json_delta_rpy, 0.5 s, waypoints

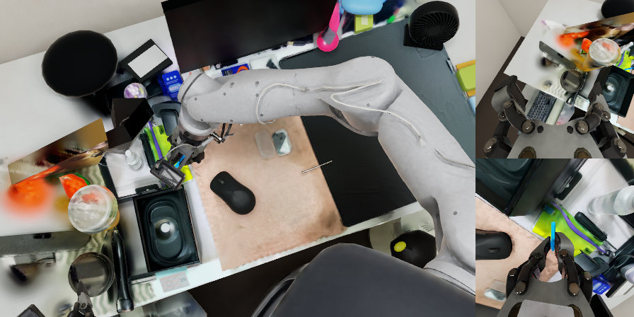R 506 -129 34, 6 42 -90, 99 7 10, 7. L 459 248 231, 81 -10 -57, -14 -99 -2, 121. Camera 225 5 1162, 15 -19 -97, -78 -63 0

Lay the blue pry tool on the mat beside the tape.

{"right": {"position": {"x": -21.0, "y": -38.6, "z": 53.7}, "rotation": {"roll": 0.2, "pitch": -0.6, "yaw": -7.8}, "grip": 0.01}}
